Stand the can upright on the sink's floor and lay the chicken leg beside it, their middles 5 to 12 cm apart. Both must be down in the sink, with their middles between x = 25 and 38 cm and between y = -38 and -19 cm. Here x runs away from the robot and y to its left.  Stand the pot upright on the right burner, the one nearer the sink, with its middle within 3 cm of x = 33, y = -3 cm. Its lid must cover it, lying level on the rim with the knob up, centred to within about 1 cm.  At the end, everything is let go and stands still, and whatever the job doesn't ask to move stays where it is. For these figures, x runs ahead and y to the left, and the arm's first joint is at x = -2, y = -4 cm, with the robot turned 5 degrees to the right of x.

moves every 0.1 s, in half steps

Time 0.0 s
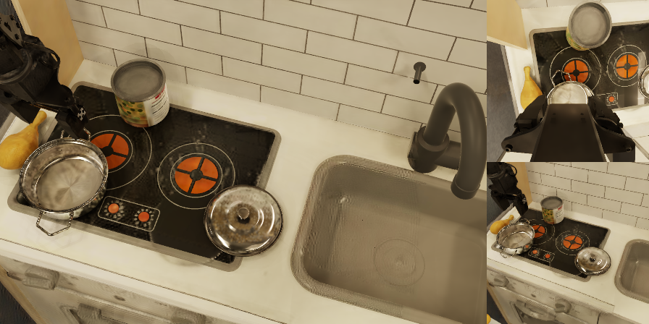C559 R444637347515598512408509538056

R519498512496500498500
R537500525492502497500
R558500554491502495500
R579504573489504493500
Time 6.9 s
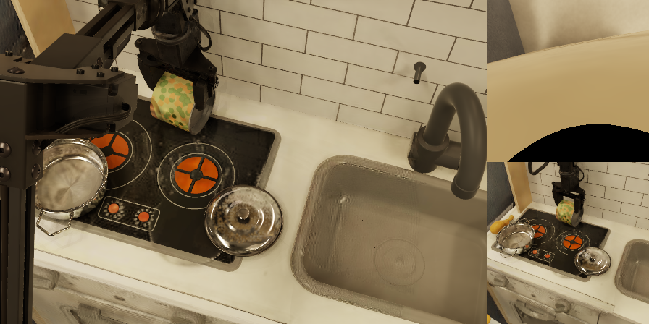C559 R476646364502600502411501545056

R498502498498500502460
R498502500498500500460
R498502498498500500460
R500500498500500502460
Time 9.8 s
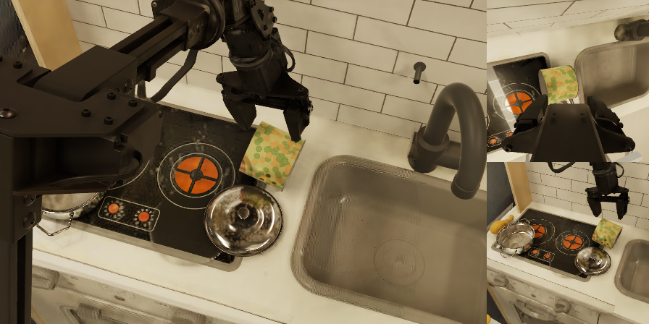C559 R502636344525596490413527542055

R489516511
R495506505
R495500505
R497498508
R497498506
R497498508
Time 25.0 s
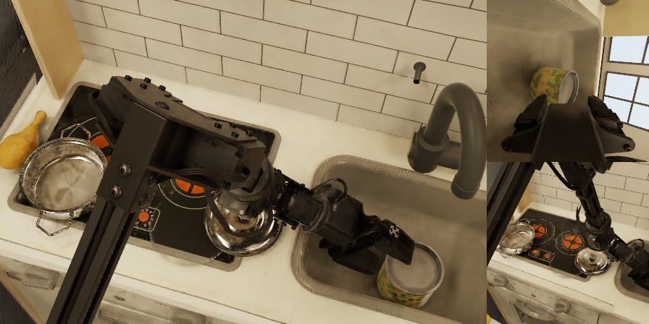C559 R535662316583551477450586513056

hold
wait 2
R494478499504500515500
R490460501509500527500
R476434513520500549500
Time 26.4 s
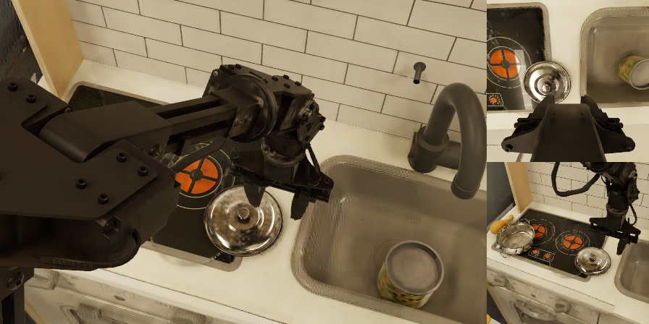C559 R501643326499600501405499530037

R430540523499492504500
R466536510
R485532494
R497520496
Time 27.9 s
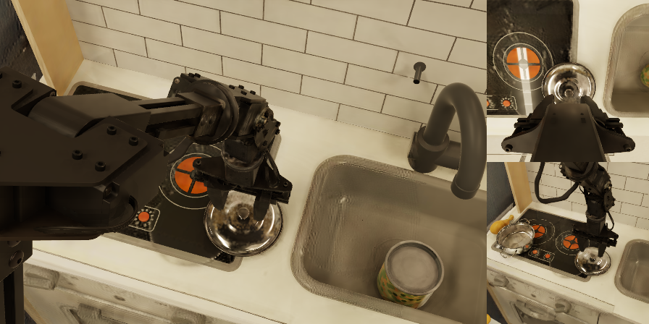C559 R494649328499600502404498527037

R502522500
R500530498
R501530496
R499524496
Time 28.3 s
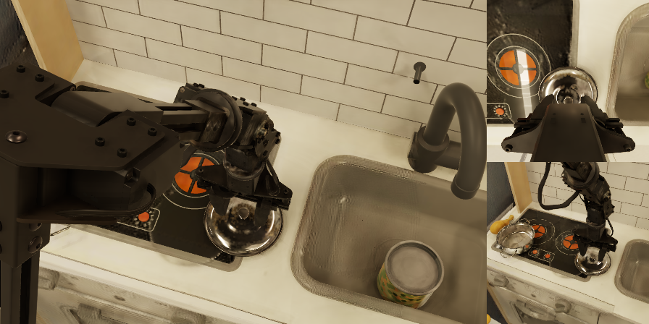C559 R494654328499600503404499527037

R499518496
R498510498498500500463
R498506498498500500463
R500502498500498500478
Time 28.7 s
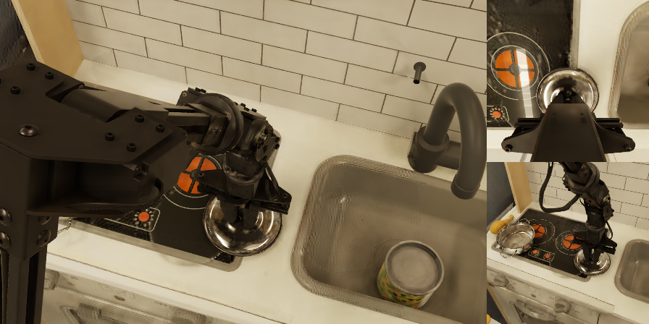C559 R494655328499600502404498527013

R500500498500498500488
R500500498500500500488
R498502498500500500488
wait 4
R494472503
R487446506500498498490
R448436515500494498490
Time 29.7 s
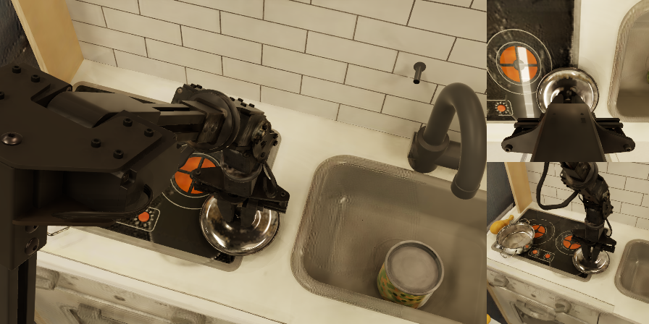C559 R492651328499600501404498528013

R414434527502492496490
R383450533501486496490
R373464534502486498490
R364472537502484498490
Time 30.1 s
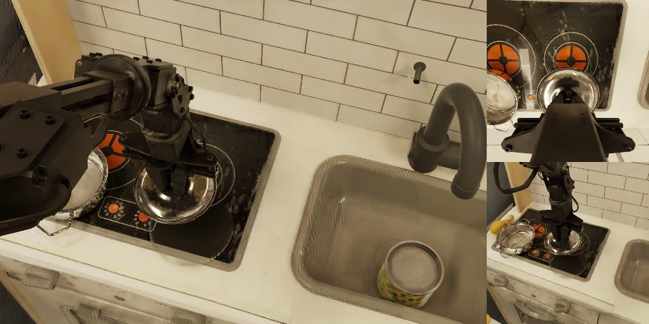C559 R472644333500600502404500527013

R366474537502484498490
R366484535500484500490
R373490530498486500490
R404500522498488498490
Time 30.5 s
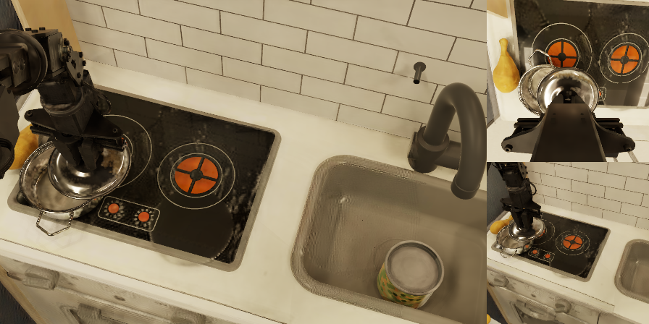C559 R450641338500600503402500522013

R434512514500490498490
R464520499
R485522488498496500490
R495514491
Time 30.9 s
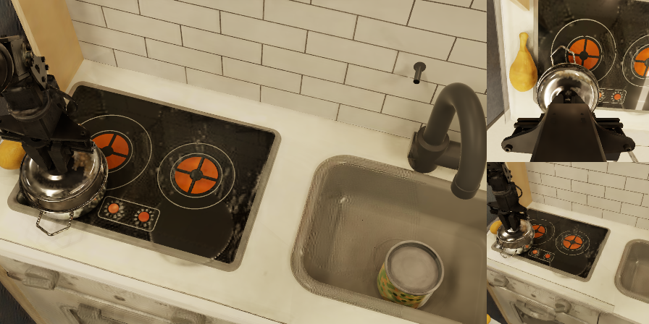C559 R443645338500600502402500518013

R499504496
hold
R499496504
R499496504
R500498502
R498502504
R497508506
R498512502
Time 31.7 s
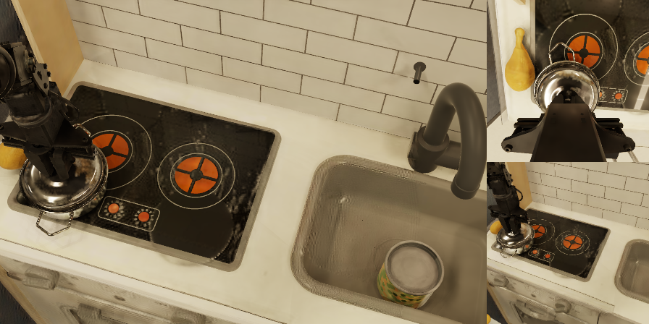C559 R443646338501600501402500518013

R498512500
R498508500
R498504500
R498502502500500500524
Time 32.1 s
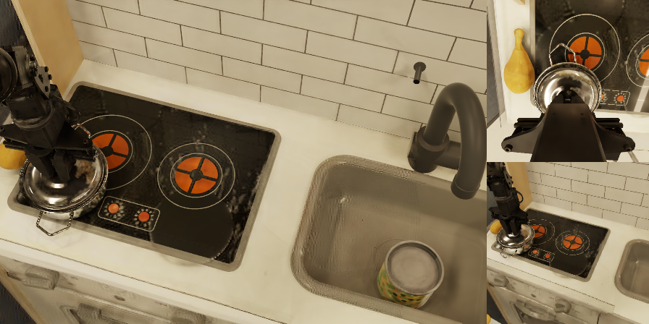C559 R443648338500600502402500518015

R498500502500500500524
R498500502500500500518
hold
hold
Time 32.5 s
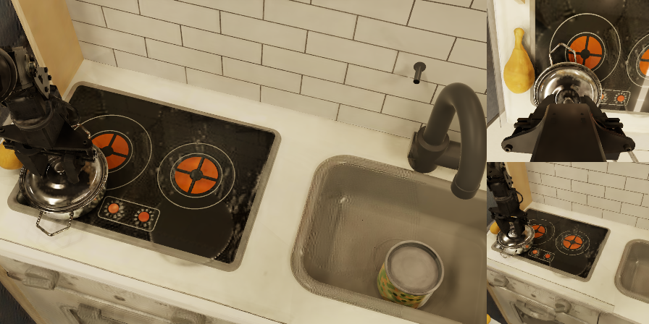C559 R443648338501600501402500518035

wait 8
R504478515502498502500
R508456533504494502500
R510466566502488502517
R511488586499482504517
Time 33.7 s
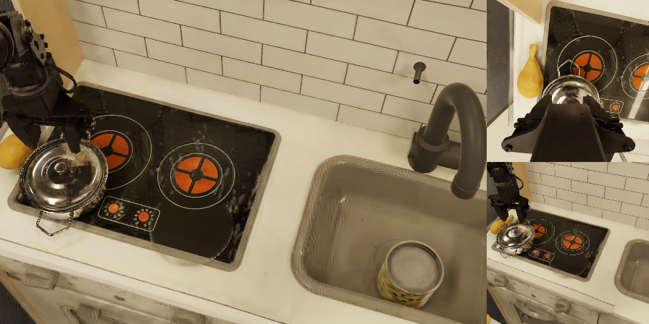C559 R442642347500600503400499509047

R514512566499490504509
R514530532498496502500
R508520513
R503508504
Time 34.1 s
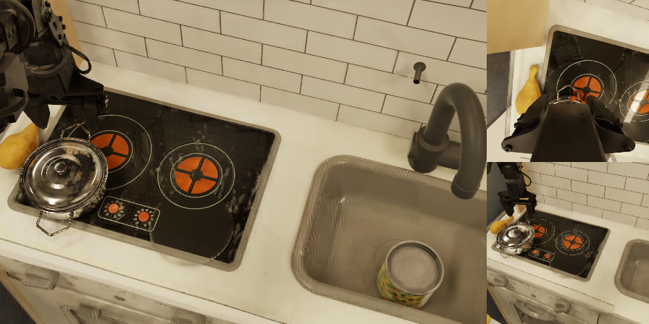C559 R444646353499600502400499505052

hold
R502496502
hold
R502514502
R501530504502498500500
R499538504
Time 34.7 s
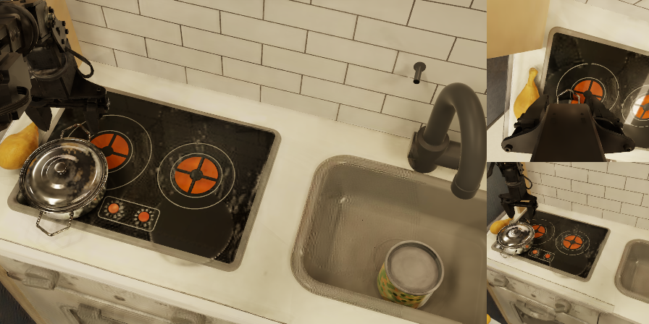C559 R444649354499600503400499505052

R500538500
R500528498
R500522498
R500510500500498500460
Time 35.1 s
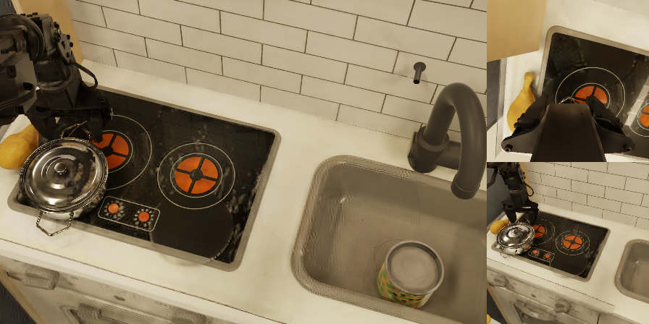C559 R444653354499600503400499505045

R500504500500498500460
R500502500500500500462
R500500500500500500465
R500502500500500500465
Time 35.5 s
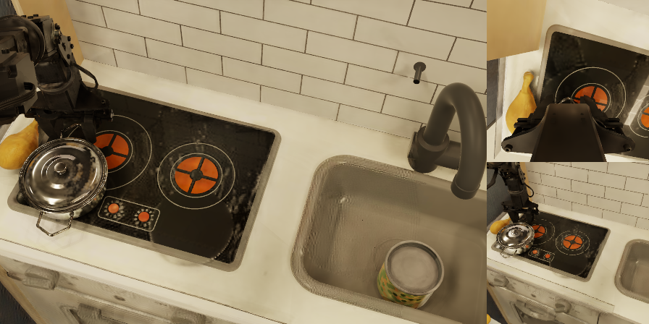C559 R444654354499600503400499504035

R500502500500500500465
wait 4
R514478502
R530458506
R567458511
R603464517
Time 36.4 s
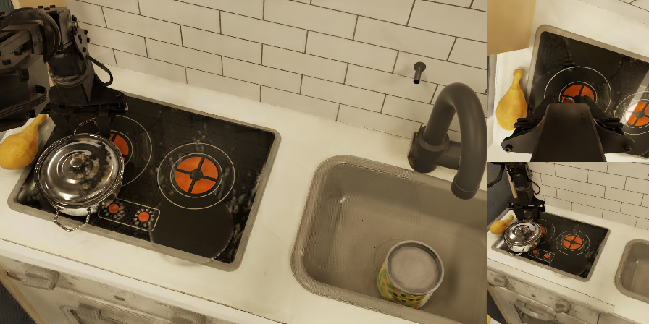C559 R448651354499600501400499501035

R619480517502508500490
R621494514500508500490
R609502512498508500490
R594510508498508500490
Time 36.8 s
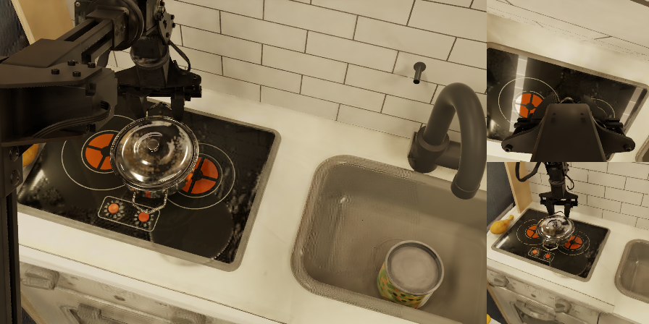C559 R471649358499600503400499502035

R572516507
R556520505
R532522502
R514520498500502500490
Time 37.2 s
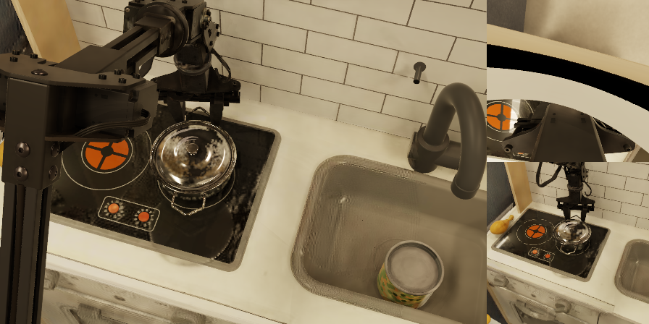C559 R480653359500600502400500504035

R504510499500500500521
R502500502502500500521
R502500502502500500518
hold
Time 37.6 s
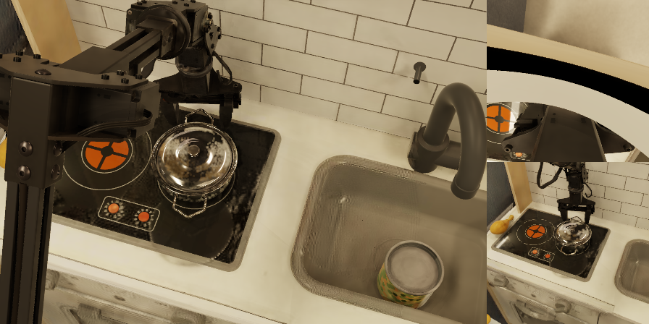C559 R481654360500600503400500504055

hold
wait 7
R498468500500502500500
R496436501500506500500
R455422490500510500500
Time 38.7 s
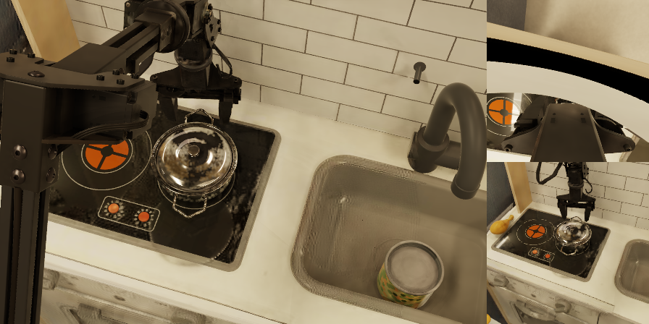C559 R480649359499600502400499508055

R413418485500512500500
R382442479500510500500
R359468482502508498500
R355488479500506500500
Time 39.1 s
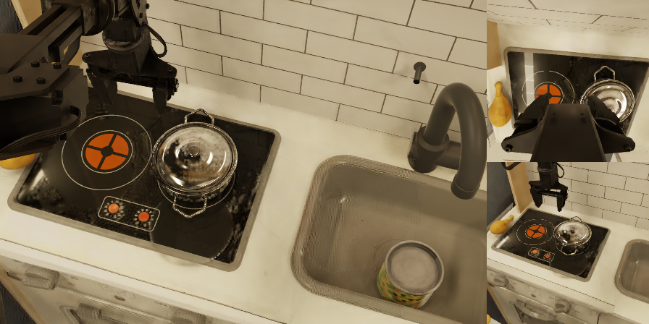C559 R461640356499600502402498522055

R355498479500506500500
R356510475500506500500
R357520470498504500500
R386526475
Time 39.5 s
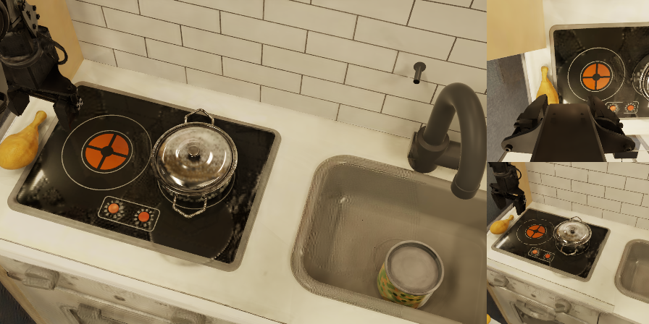C559 R436641352498600503405497531055

R412532481498494498500
R452534482
R480530483
R493518489
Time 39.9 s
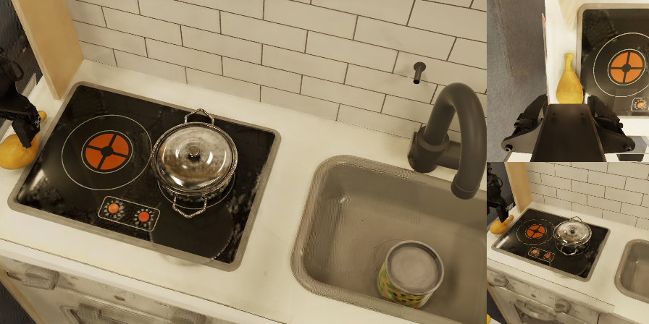C559 R427646350498600503404497528055

R499508494
R500504498
hold
R501502496
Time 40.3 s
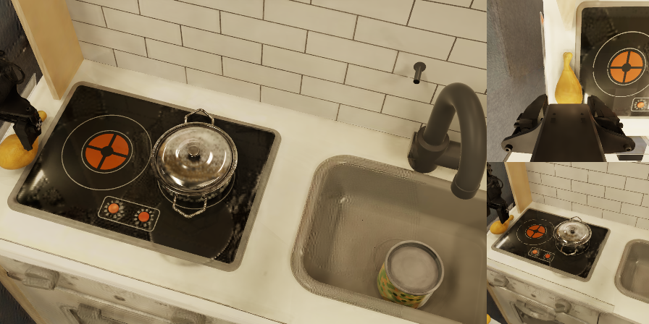C559 R427647350498600503404498529055

hold
hold
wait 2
R502516500
R504530501500504500500
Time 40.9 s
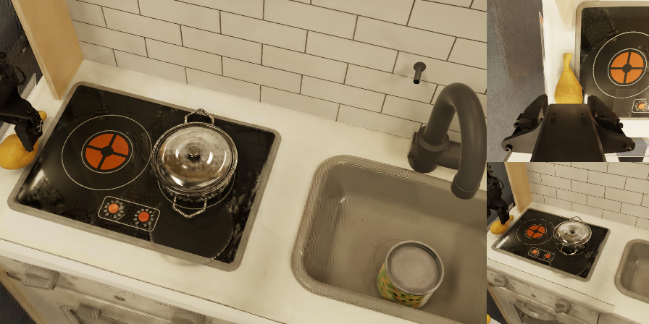C559 R427647350499600504404498529055

R504538499
R504538497
R502528498
R502522496
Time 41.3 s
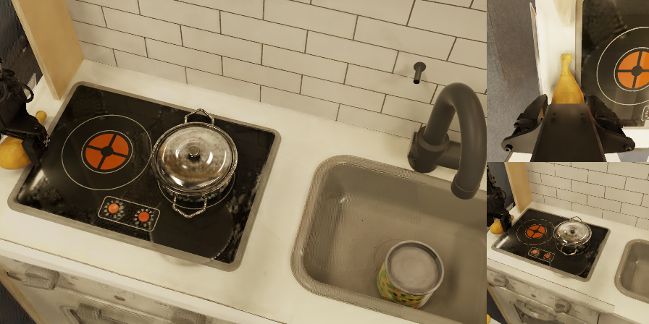C559 R427655349499600503405498530055

R500510500500498500460
R500504500500500500460
R500500500500500500460
R500500500500500500460
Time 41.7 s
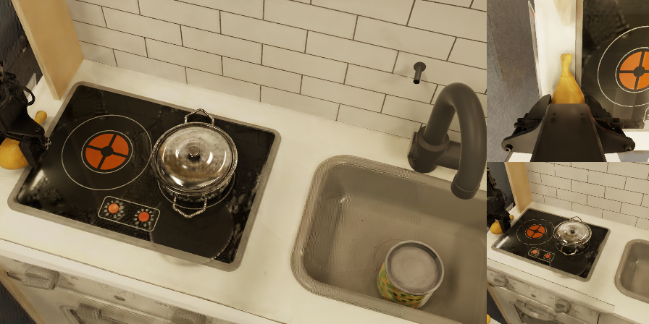C559 R427655349499600503405498530044

R500500500500500500460
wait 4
R506466499500506500490
R512432500500512500490
R556420489500522500490
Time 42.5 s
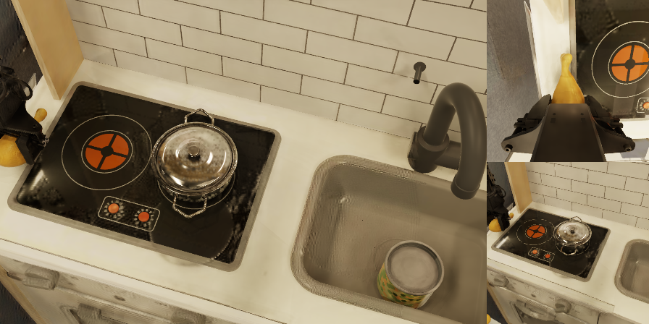C559 R429650348499600501406499534044

R596420488504530501490
R628440480502538500490
R642454480502544502490
R646466476502548502490
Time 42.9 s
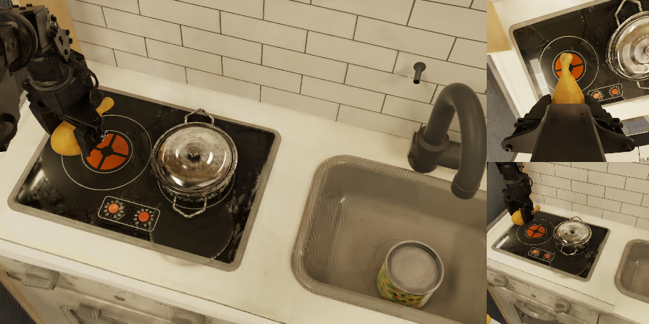C559 R452641345500600503416499555044

R646470474502550500490
R648474475502552500490
R650474477502552500490
R651486473500552502490
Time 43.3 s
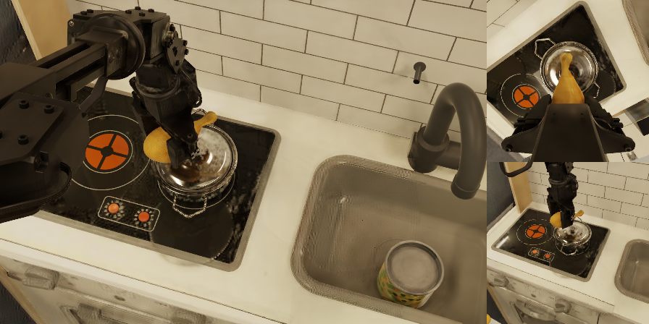C559 R479637340501600502437499578044

R647498468500552502490
R647506466500554502490
R646516464498554504490
R642532466500550502490
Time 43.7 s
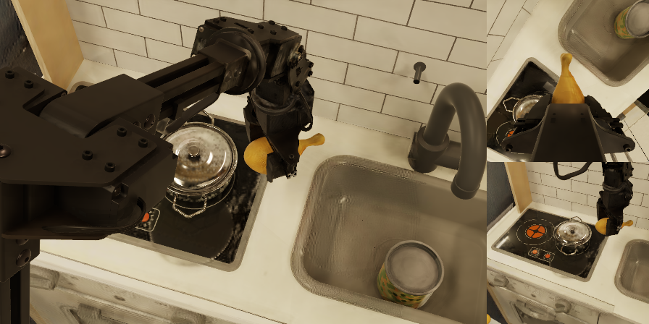C559 R503638337502600503461498592044

R640548465500548502490
R617574469500544502490
R600594473500542502490
R563604480499534504490
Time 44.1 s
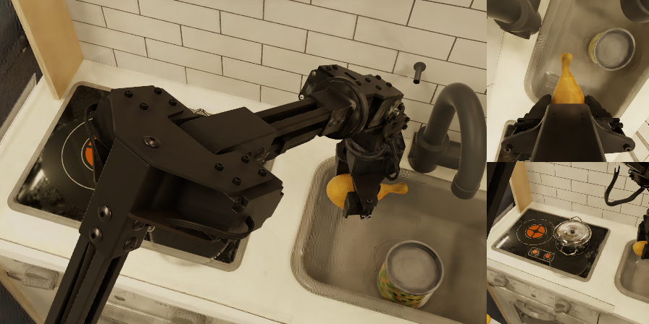C559 R528652332503600503491498600044

R540602485499526504490
R517586490500516502490
R506572497500510502490
R502550500
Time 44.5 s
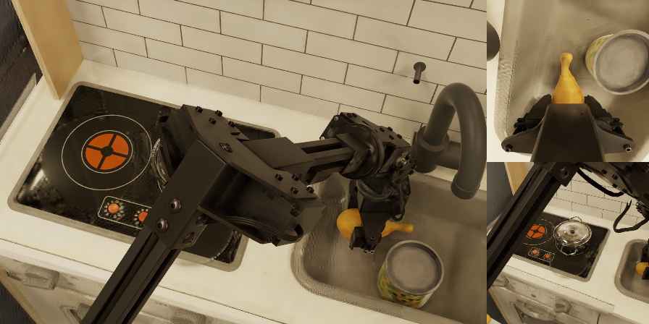C559 R531668330503600502500498600044

R502538502
R502518502502502500514
R502504502502502500512
R504498502502500500511
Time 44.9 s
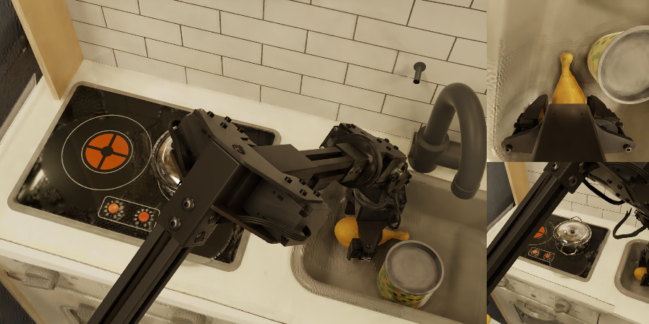C559 R531672330502600502501498600054

R504498502
R503496504
R503496504
hold
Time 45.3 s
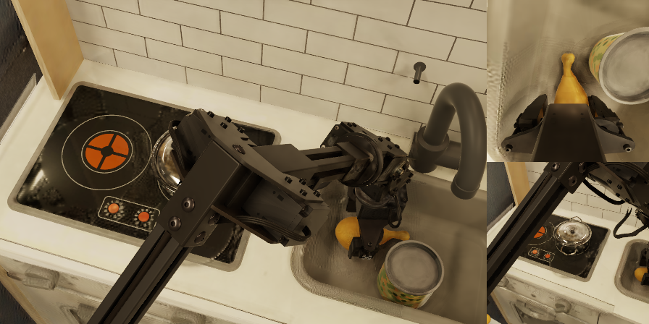C559 R531672330502600503501497600055

hold
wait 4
R498470498
R497440496
R482402498
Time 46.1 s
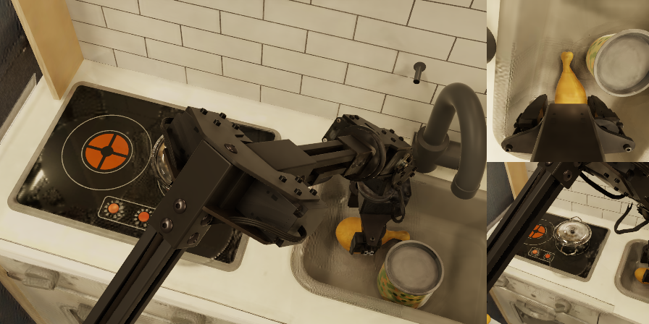C559 R531666330502600502502498600055

R473372503500496498500
R444374499
R420386494
R400414493
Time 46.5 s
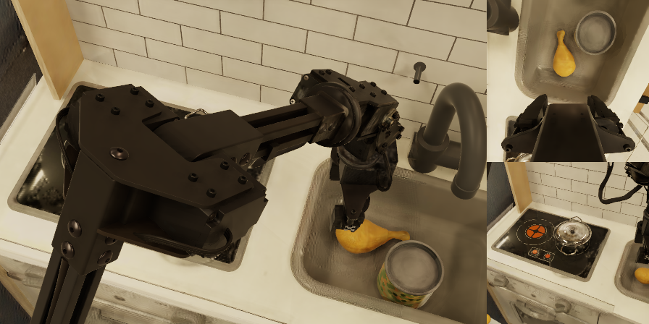C559 R521645327501600502503498600055

R400432495505494495500
R422454496502494496500
R444466499502494496500
R471482502
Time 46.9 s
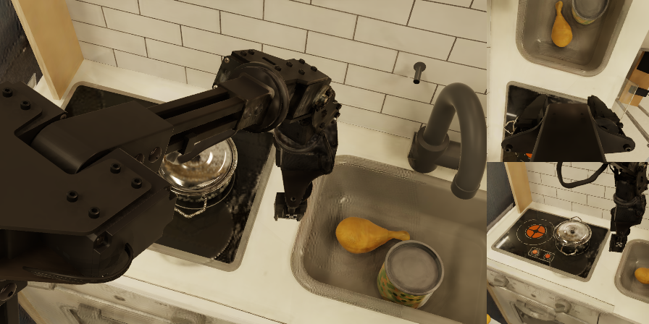C559 R507637326502600503502497600055

R486492500
R496496501
hold
hold
hold
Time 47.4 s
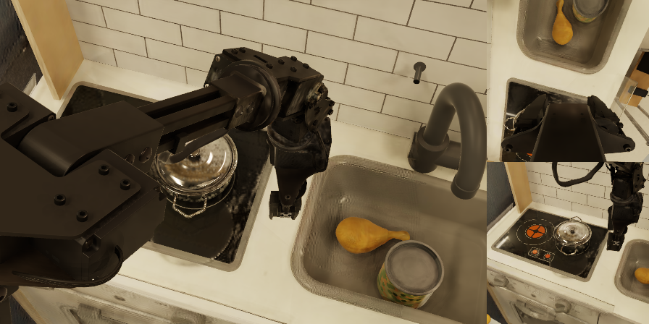C559 R507637326502600503501497600055

hold
hold
hold
hold
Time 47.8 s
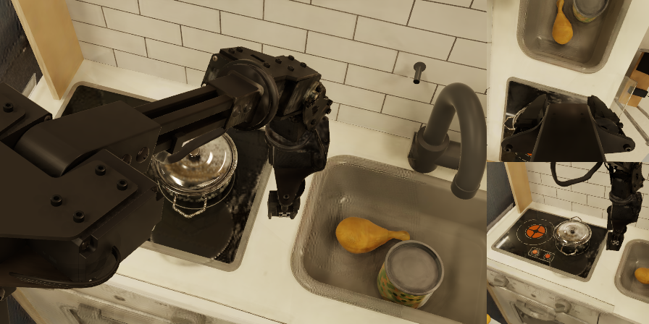C559 R506636326502600503501497600055

hold
hold
hold
hold
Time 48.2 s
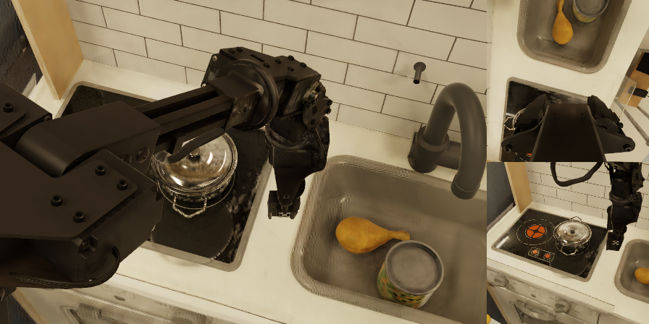C559 R506636326503600503501497600055

hold
hold
hold
hold
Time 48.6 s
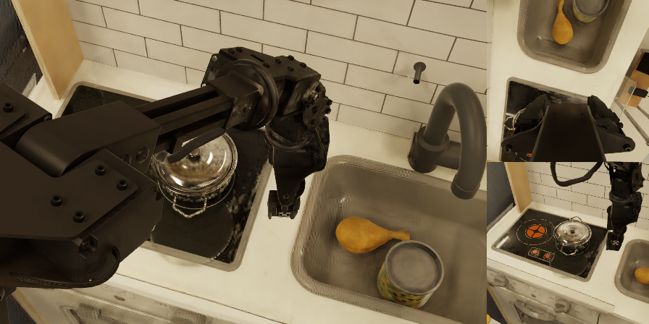C559 R506636326503600503501497600055

done
